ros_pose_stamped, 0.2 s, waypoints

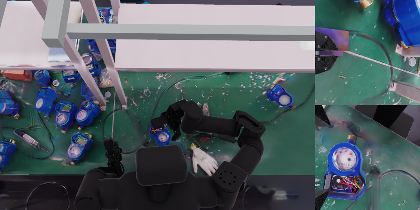R 300 -59 157, -25 15 -96, 87 47 -15, 108. L 250 249 39, 61 18 -77, 28 -96 0, 10. Camera 25 15 1392, 33 -2 -95, -1 -100 2
right_pose: {position: {x: 0.3000, y: -0.0586, z: 0.1565}, orientation: {x: -0.514, y: -0.845, z: 0.001, w: 0.147}}
right_gripper: {position: 0.1080}
left_pose: {position: {x: 0.2504, y: 0.2485, z: 0.0394}, orientation: {x: -0.931, y: -0.134, z: -0.337, w: 0.050}}
left_gripper: {position: 0.0095}

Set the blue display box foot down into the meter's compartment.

right_pose: {position: {x: 0.2999, y: -0.0585, z: 0.1565}, orientation: {x: -0.514, y: -0.845, z: 0.001, w: 0.147}}
right_gripper: {position: 0.1075}
left_pose: {position: {x: 0.2480, y: 0.2418, z: 0.0681}, orientation: {x: -0.934, y: -0.147, z: -0.326, w: 0.014}}
left_gripper: {position: 0.0000}
